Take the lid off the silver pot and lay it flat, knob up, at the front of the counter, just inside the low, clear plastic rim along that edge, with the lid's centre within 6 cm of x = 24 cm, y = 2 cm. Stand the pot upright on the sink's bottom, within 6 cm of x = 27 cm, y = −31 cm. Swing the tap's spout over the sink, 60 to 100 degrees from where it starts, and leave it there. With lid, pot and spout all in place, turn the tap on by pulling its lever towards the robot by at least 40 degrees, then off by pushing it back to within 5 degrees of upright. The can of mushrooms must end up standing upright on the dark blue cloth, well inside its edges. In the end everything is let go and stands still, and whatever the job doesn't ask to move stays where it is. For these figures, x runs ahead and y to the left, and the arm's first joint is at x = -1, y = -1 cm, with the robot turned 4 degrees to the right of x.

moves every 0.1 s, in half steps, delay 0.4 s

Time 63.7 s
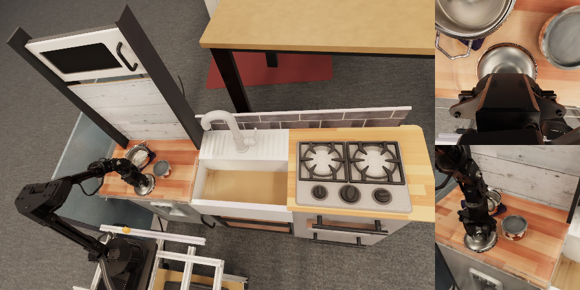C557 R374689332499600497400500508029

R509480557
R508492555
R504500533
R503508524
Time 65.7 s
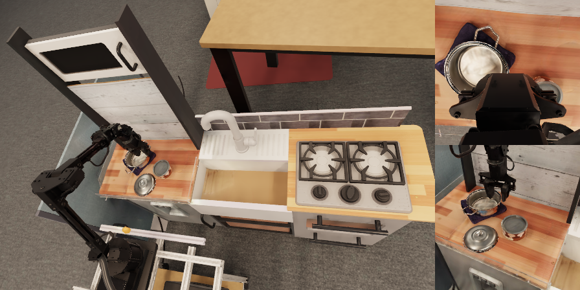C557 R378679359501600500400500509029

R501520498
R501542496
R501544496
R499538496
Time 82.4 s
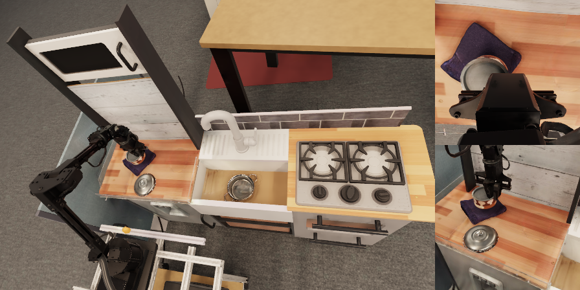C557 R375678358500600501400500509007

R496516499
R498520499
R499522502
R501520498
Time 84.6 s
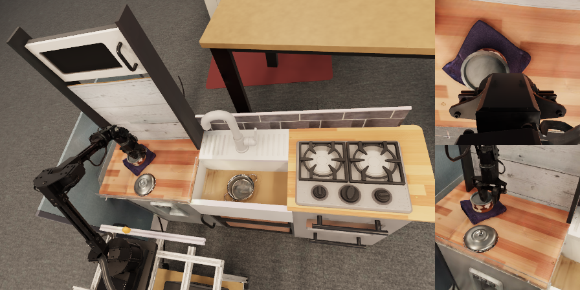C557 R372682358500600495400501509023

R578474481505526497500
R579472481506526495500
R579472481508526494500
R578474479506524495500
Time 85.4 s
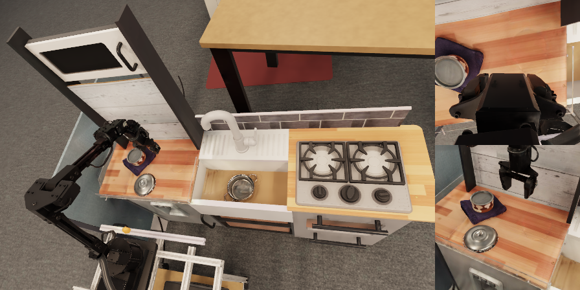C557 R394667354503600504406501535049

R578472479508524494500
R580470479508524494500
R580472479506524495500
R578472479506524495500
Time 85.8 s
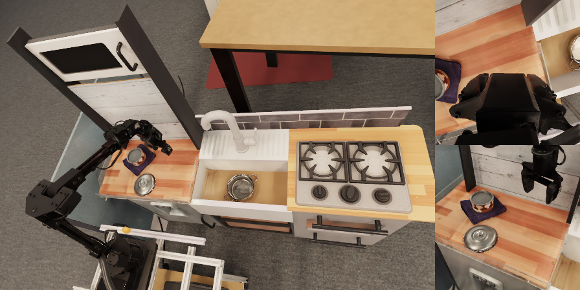C557 R407664350505600506413501549049

R577474476506526495500
R576470478506526495500
R574466479503526497500
R569456488504528495500
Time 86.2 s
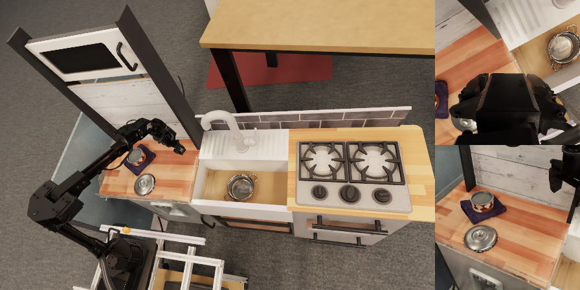C557 R422660347509599511422500562049

R565454493504528493500
R563434505505532491500
R562416516506536489500
R552426529506534487500
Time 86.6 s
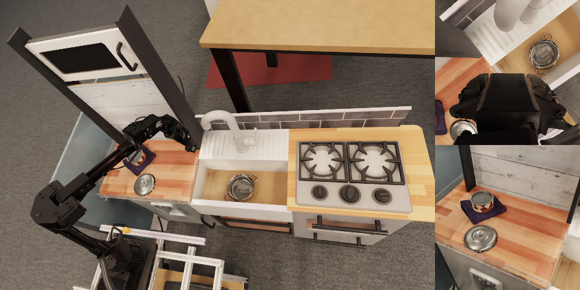C557 R435652345514598514433499574049

R540446534505530491500
R523480547502526492500
R513508559500526494500
R506544542496512499500
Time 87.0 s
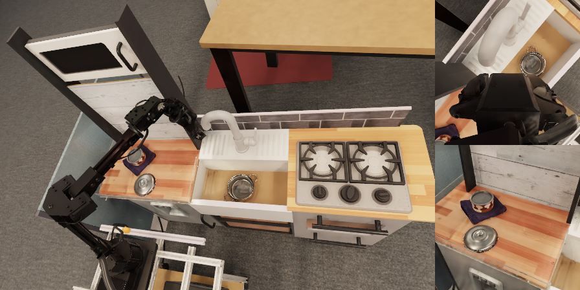C557 R447638348524596515452499587049

R504568520
R510554488497492503500
R511538472496486507500
R521514454497476503500
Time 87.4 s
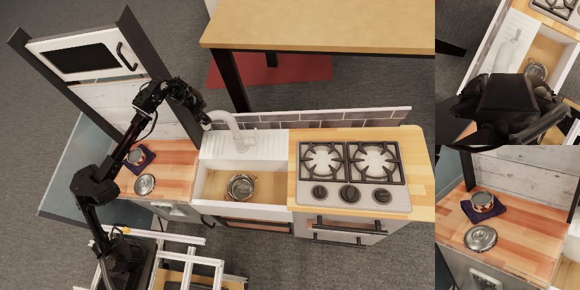C557 R453634356532594511470498595049

R532498439500470500500
R549486438503470499500
R562488444503470499500
R559490460503478499500
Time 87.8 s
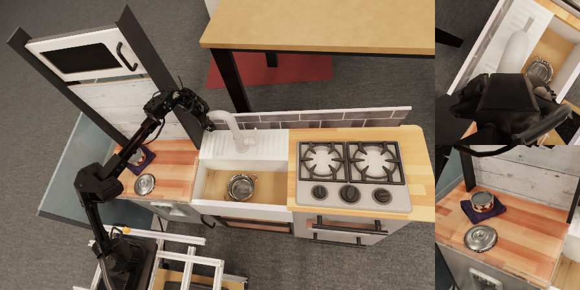C557 R453648357527596510460502592049

R555492473503482499500
R529468480503492499500
R505452483
R502432482
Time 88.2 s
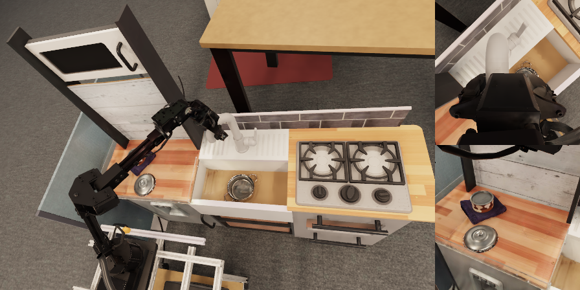C557 R460647348522596517437500578049

R508422482
R511448487
R507482492
R502504492
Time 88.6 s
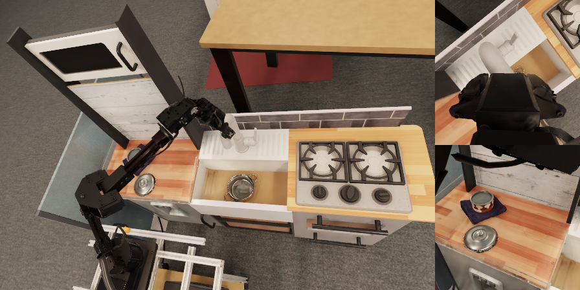C557 R464640345521596520432500573049

R502502494
R502500494
R500500494
R502500494
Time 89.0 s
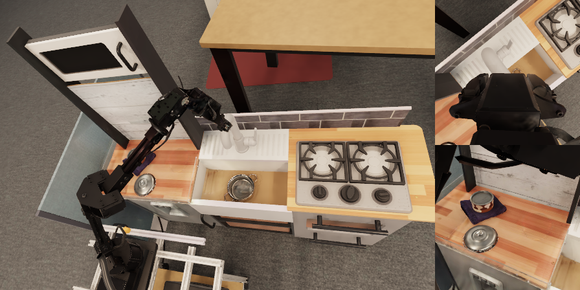C557 R465631344524595522433500574049

R502500494
hold
hold
hold
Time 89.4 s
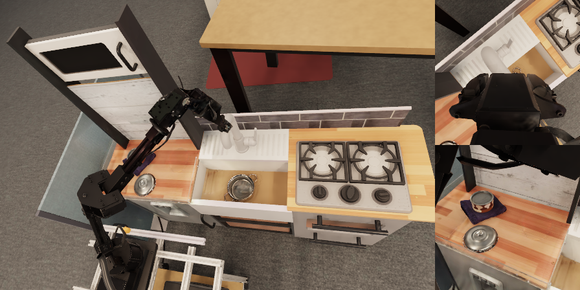C557 R465631344523595521433500574049

R513504500509508505500
R526506498520518509500
R537510495524524510500
R544512495526526510500
R542514499527526508500
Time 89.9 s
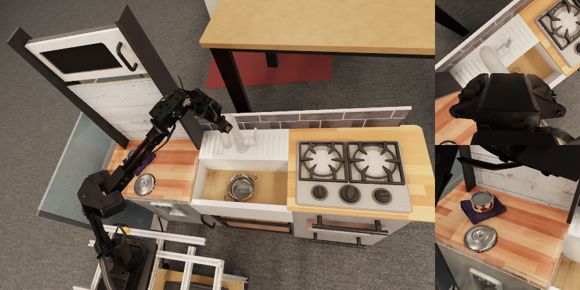C557 R465631344522595522433498574049

R540516498527526508500
R534516498526524510500
R532520500526526510500
R530528503523526514500
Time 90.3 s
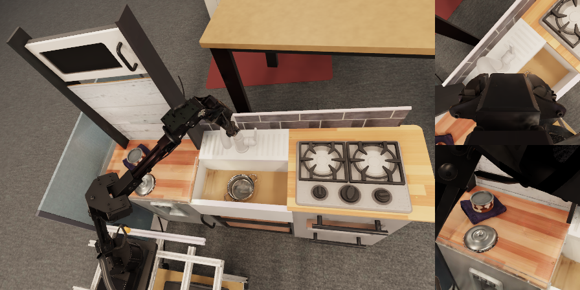C557 R471633343518592535445480581049

R527532507522524517500
R523542514519524521500
R517550518518524523500
R511556525517522524500
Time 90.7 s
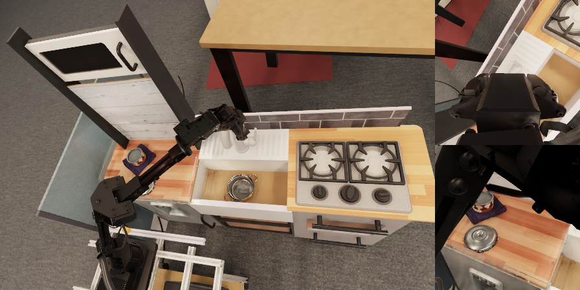C557 R477635344519585549461460583049

R507560525517522524500
R506562527517524524500
R504562527517524526500
R502562526513518519500
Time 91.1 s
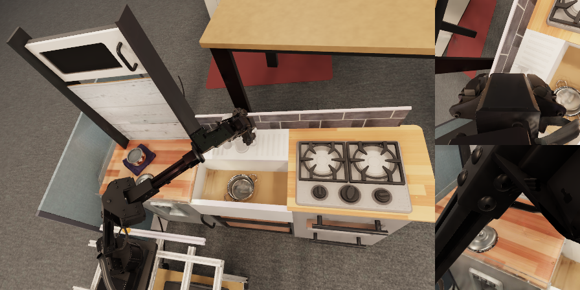C557 R481642346516580558479446581049

R501566523508512515500
R500570521505506510500
R500576519
R495558488
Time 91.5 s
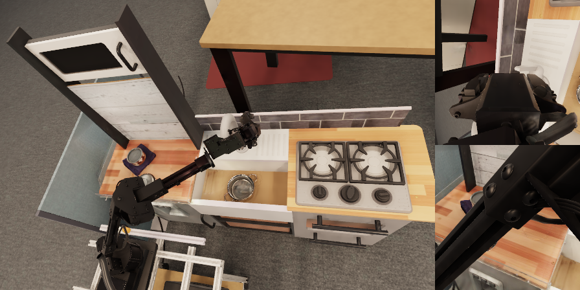C557 R482654352512574567504432574049

R491538462
R490526444
R496518440
R506502456499506496500
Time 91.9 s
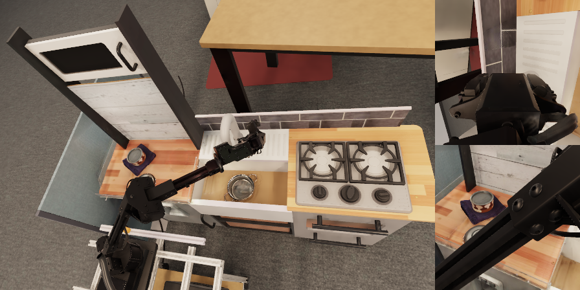C557 R483667354510572569513430570049

R504508468499506497500
R500512475
R500510479
R506484506
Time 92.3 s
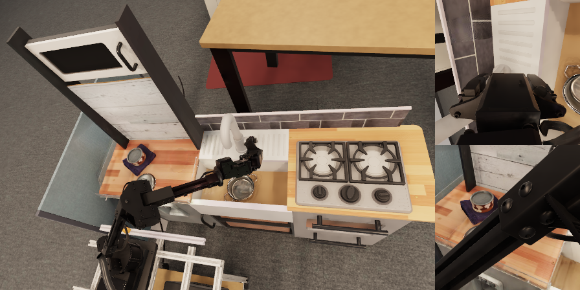C557 R480676345507573568513432572049

R511458531
R508464528
R501484511
R493496508
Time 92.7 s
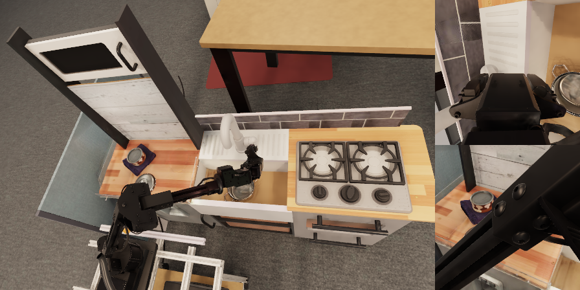C557 R479678341508573568515432572049

R494498506
R496496507
R496494507
R496496507
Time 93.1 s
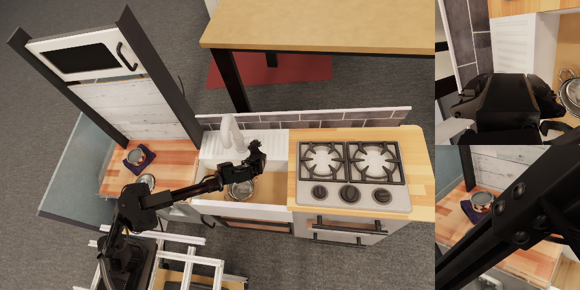C557 R482674342511572568516431570049

R499496504
hold
hold
hold
R505480518
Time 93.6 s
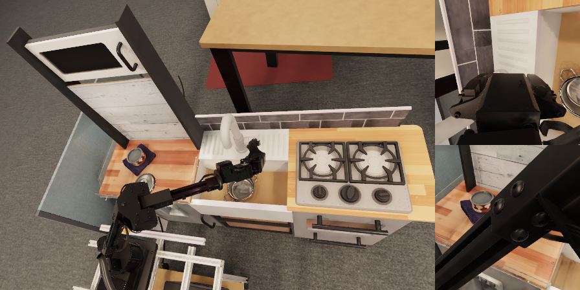C557 R482674343511572568515431571049

R507462538
R506460554
R505470558
R504486547
R502506534
R502512528
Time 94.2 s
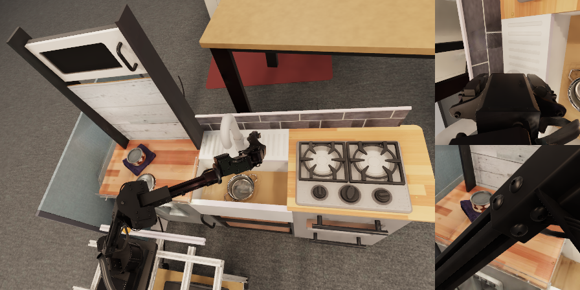C557 R483666347513572568515431571049

R502508528
R501510496
R502510461
R518508443
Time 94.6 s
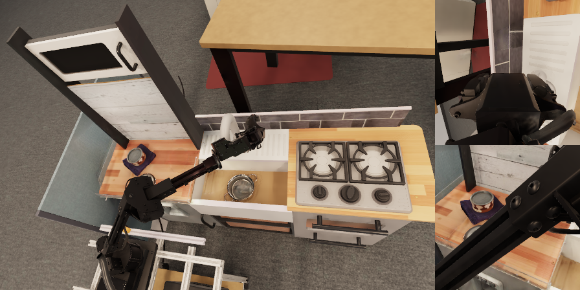C557 R485661356513571569513430570049

R534496439
R545490437
R544492447
R535494461
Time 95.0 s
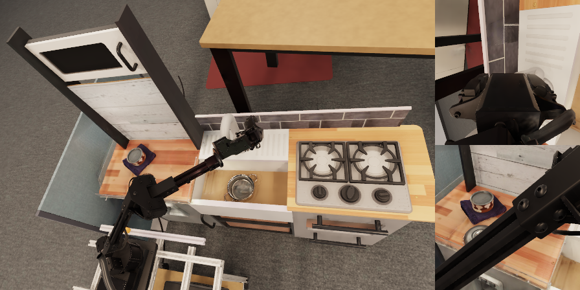C557 R482665356508574567513433573049

R530482464
R532472460
R526482471
R516504482
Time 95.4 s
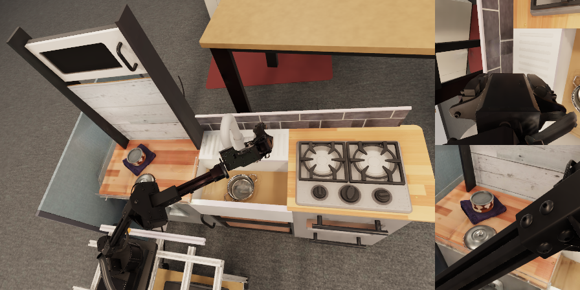C557 R490659346511573568512431572049

R506514489
R504514493
R504512495
R504510493
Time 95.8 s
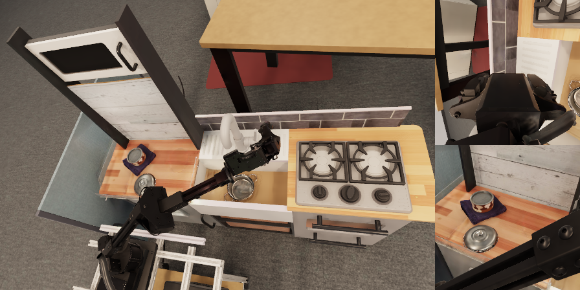C557 R494653341511571569510430571049

R504510493
R504506495
hold
hold
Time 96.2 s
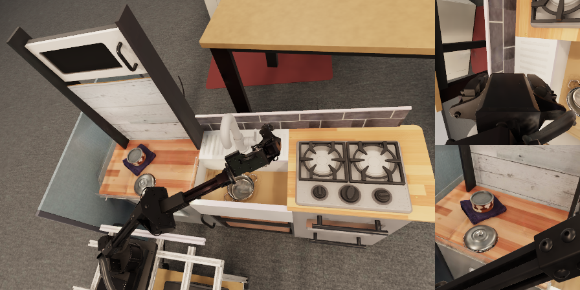C557 R494654341511572569511430571049

hold
hold
hold
hold
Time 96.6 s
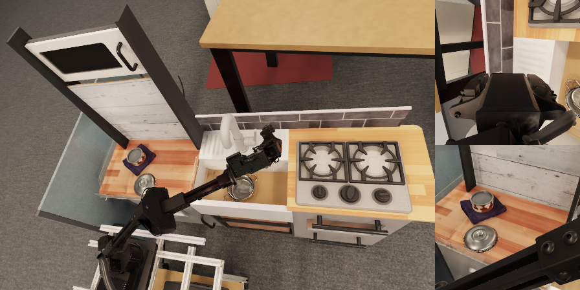C557 R494655341510572569512430571049

hold
hold
hold
hold
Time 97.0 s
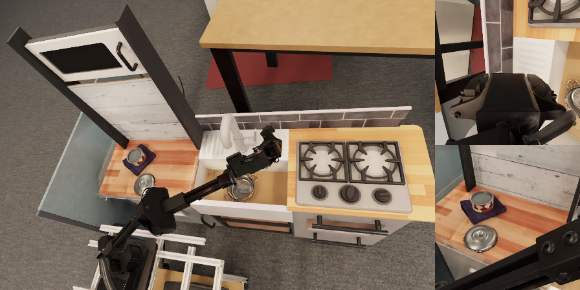C557 R494655341510572569512431571049

hold
hold
hold
hold
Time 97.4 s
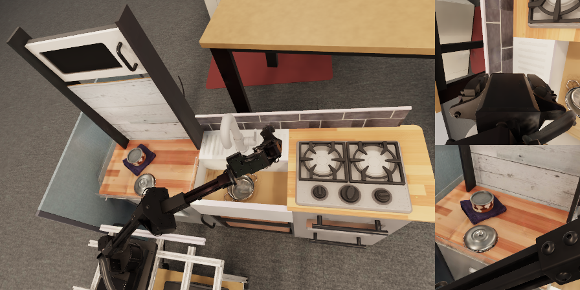C557 R494655341510572569512431571049

done
